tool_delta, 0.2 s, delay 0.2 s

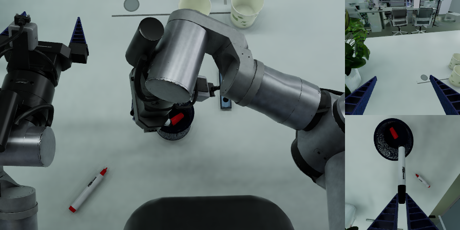R -69 935 237, -22 97 -4, 15 -1 -99, 16. L -233 895 414, 10 27 96, 99 0 -11, 103. Camera 1129, 0 97 24, 100 0 0

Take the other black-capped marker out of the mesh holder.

R516493458519512460484
